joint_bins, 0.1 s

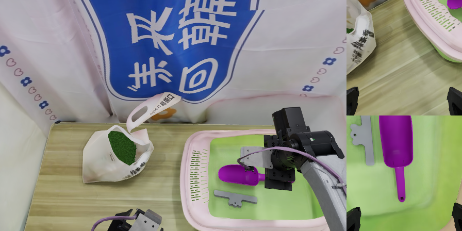R joints 9 91 83 -74 1 -79, 307 -263 203, 14 0 -99, 99 -4 14, 89. L joints -84 67 49 -49 -42 -46, 135 76 194, 69 -22 -69, -43 -89 -14, 89. Camera 71 -5 943, 45 3 -89, 6 -100 0

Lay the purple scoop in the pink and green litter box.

128 128 128 128 128 128 255 128 128 128 128 128 128 255
